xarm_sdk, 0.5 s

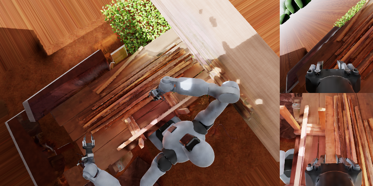R 405 -34 360, 5 43 -90, 99 -11 0, 32. L 531 558 299, 76 -30 -58, -61 -66 -45, 47. Camera 377 91 1531, 10 -9 -99, -67 -74 -1
right.set_servo_cartesian([405.2, -33.5, 360.3, 179.9, -25.6, 83.5])
right.set_gripper_position(305)
left.set_servo_cartesian([530.6, 558.1, 298.6, -142.5, -42.8, -70.2])
left.set_gripper_position(442)

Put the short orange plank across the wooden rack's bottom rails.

right.set_servo_cartesian([336.2, -15.1, 358.7, 179.8, -25.5, 83.8])
right.set_gripper_position(0)
left.set_servo_cartesian([589.4, 540.6, 302.3, -137.6, -38.1, -77.9])
left.set_gripper_position(432)
